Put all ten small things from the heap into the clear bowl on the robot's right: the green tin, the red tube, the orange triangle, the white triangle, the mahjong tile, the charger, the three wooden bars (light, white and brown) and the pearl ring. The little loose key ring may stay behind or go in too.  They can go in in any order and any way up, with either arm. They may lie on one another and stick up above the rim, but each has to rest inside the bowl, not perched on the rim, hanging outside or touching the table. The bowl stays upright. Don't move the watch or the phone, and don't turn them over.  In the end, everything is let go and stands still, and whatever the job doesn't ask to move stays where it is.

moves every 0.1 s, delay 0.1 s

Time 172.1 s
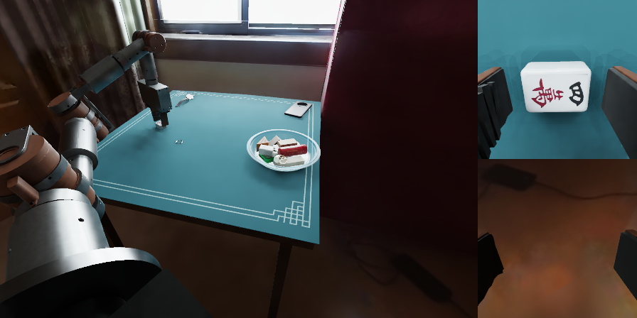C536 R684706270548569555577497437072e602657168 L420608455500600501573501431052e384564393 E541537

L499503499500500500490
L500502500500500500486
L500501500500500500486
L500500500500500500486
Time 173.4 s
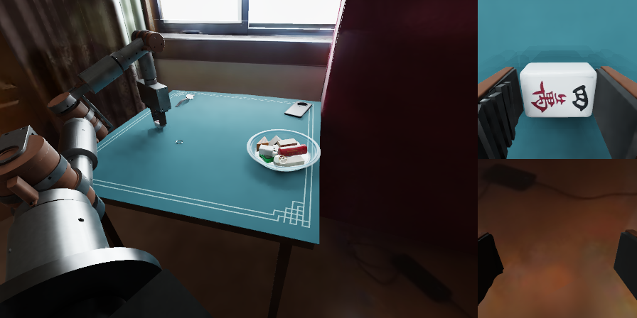C536 R684706270548569555577497437072e602657168 L419606454499600500573501432040e384564393 E541537

L501488501
L501494500
hold
hold
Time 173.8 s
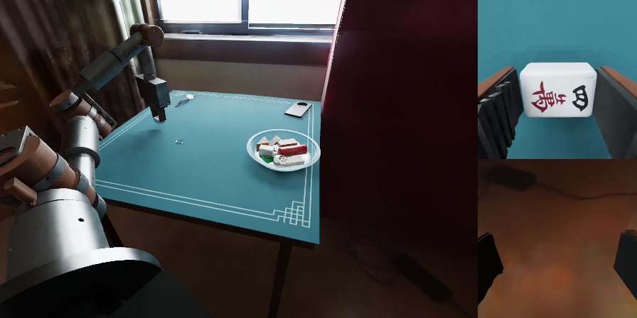C536 R684706270548569555577497437072e602657168 L419603454499600500573501432040e386563394 E541537

hold
L505499501500502500490e504499502
L520498501500509500490e512497506
L541495501500517499490e522494510
L560493499501525499490e532491513
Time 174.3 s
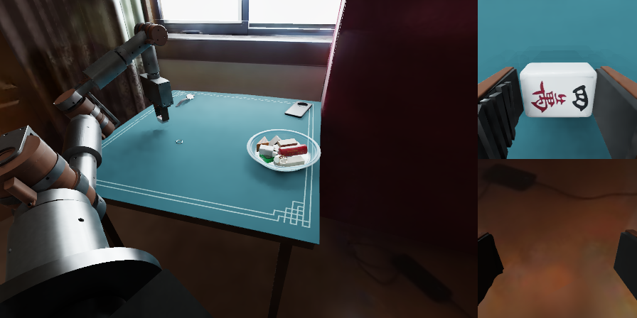C536 R684706270548569555577497437072e602657168 L425602455500600500566500425040e390562395 E541537

L576492494501532499490e541489514
L589491487501537499490e550488514
L597490479502541499490e556486512
L602491469502544500490e561485508
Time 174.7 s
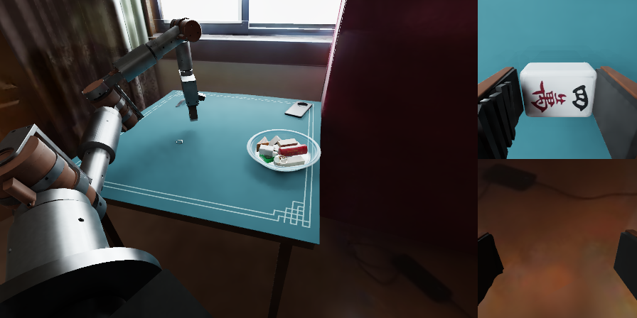C536 R684706270548569555577497437072e602657168 L459599452502600501521501402040e408557401 E541537

L602492459501546501490e566484504
L600493449501547501490e567484499
L594495441501546501490e565485493
L585497436501545501490e562486489
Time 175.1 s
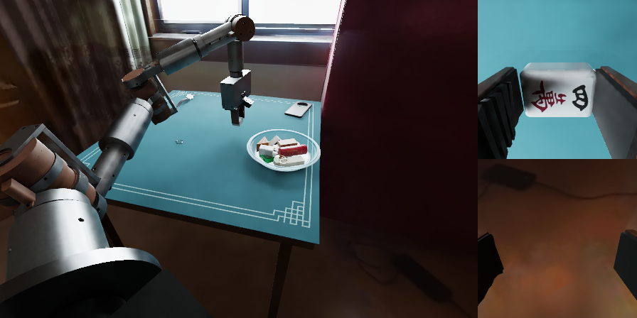C536 R684706270548569555577497437072e602657168 L502596434502600501453502412040e435551402 E541537

L574499435501542501490e558488485
L562501436500537502490e552489483
L550502441500532502490e545491482
L539502450500527501490e536493484
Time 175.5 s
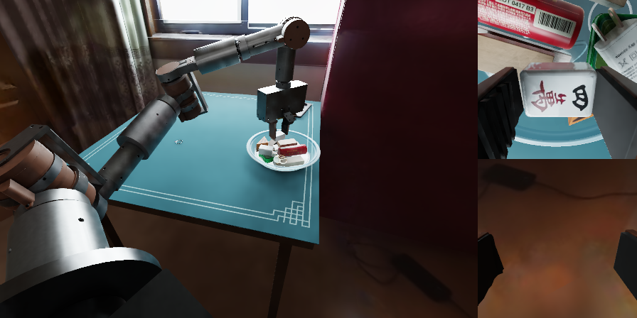C536 R684706270548569555577497437072e602657168 L532596407501600500411501454040e458546397 E541537

L527502463500520501490e526495487
L514502478501511501490e515497492
L505501491500504500490e505499497
hold
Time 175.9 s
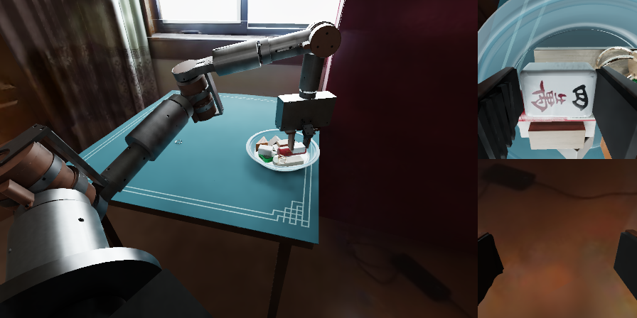C536 R684706270548569555577497437072e602657168 L542596393500600500403500477040e468544392 E541537

hold
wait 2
L500505500
L500511500
L500512500501499501490
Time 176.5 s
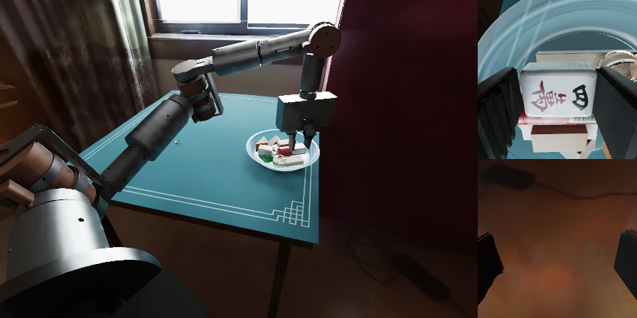C536 R684706270548569555577497437072e602657168 L542597393500600500402500478040e468544392 E541537

L500511500
L500510500
L500508500
L500506500
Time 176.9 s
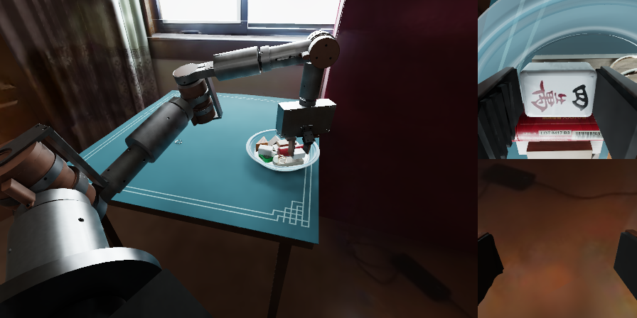C536 R684706270548569555577497437072e602657168 L543601393500600501403500478040e468546393 E541537

L500506500
L499504500500500500514
L499501500500500500507
hold
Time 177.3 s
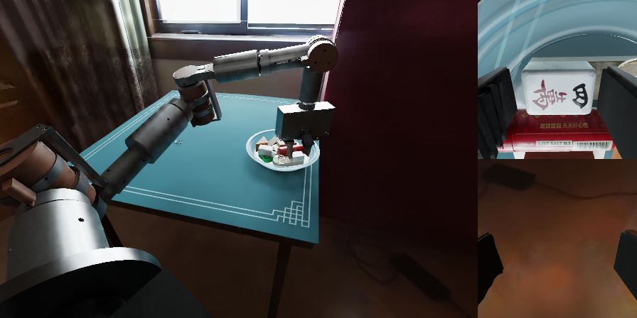C536 R684706270548569555577497437072e602657168 L542603393500600501403500478048e468547393 E541537

hold
hold
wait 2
L500494500
L500488500
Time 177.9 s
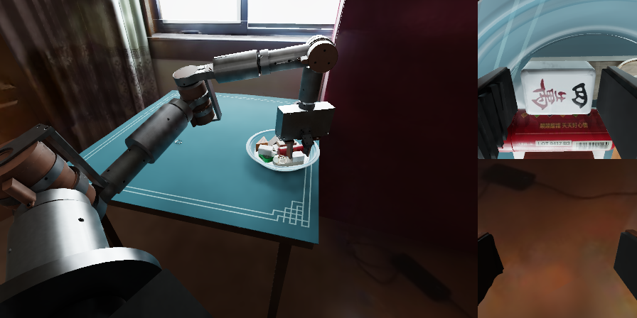C536 R684706270548569555577497437072e602657168 L542603393499600501403500477047e468547393 E541537

L501486500
L501486500
L500490500500500500525
L500494500500500500525
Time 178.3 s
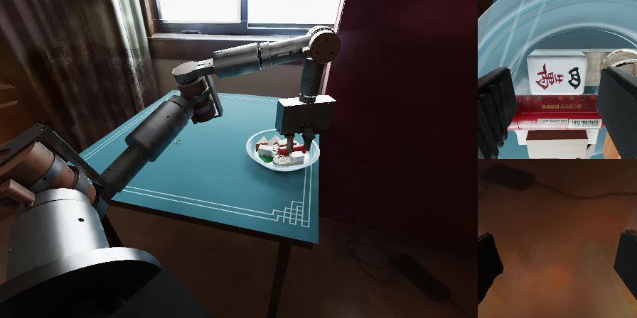C536 R684706270548569555577497437072e602657168 L542598394499600501403499476056e468545392 E541537

L500498500500500500507
hold
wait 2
L494475501e496486498
L479430500e489461493
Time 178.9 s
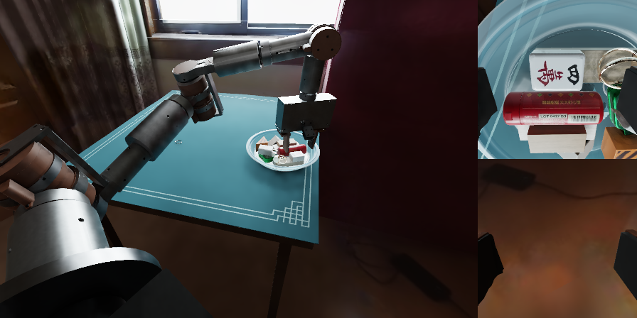C536 R684706270548569555577497437072e602657168 L541596394499600501403499476072e468543392 E541537

L476420498e486457491
L489458498e492478495
L498491499
hold
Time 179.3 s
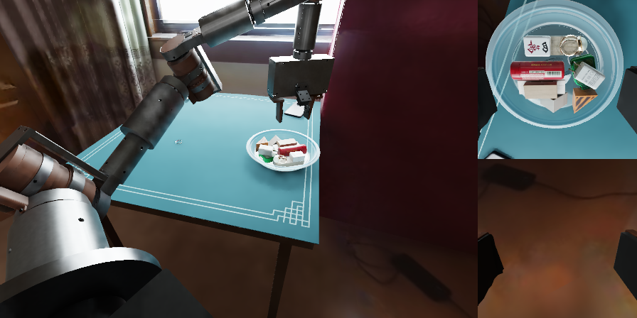C536 R684706270548569555577497437072e602657168 L535573393499600501403500477072e465531389 E541537

hold
hold
hold
hold
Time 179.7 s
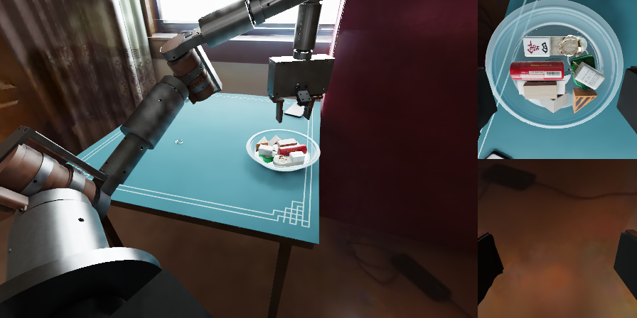C536 R684706270548569555577497437072e602657168 L535573393499600501403500477072e465531389 E541537

hold
hold
hold
hold
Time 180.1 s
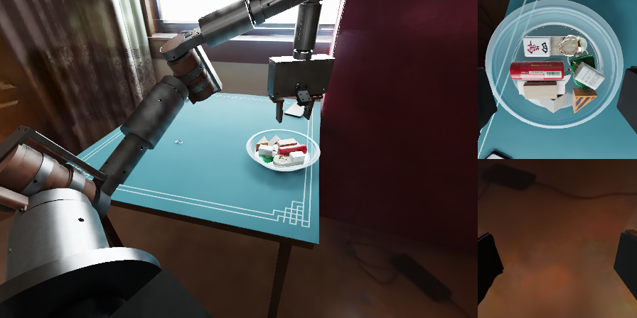C536 R684706270548569555577497437072e602657168 L535573393499600501403500477072e465531389 E541537

hold
hold
hold
hold
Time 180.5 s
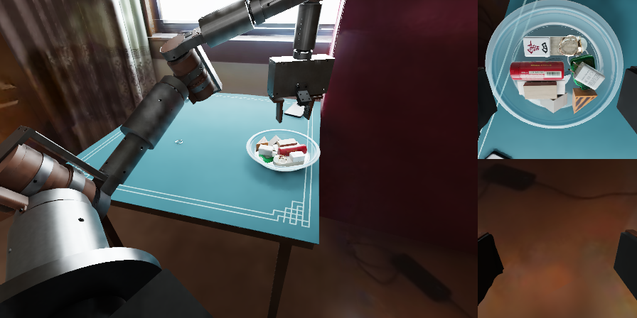C536 R684706270548569555577497437072e602657168 L535573393499600501403500477072e465531389 E541537

done
